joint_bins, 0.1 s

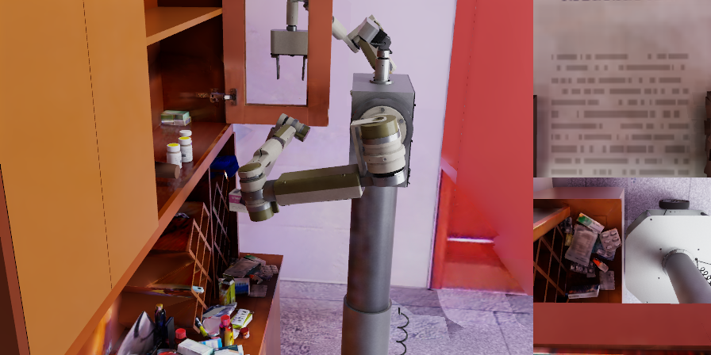R joints 49 23 -108 -55 -125 -38, 308 -479 716, 1 -3 -100, -100 0 -1, 84. L joints 14 100 -92 -53 91 -87, 407 -84 380, 39 -10 -92, -24 -97 1, 43. Camera 81 1768 1139, 13 -93 -34, -99 -14 0

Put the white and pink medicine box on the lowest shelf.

128 128 128 128 128 128 255 110 130 130 110 127 125 118
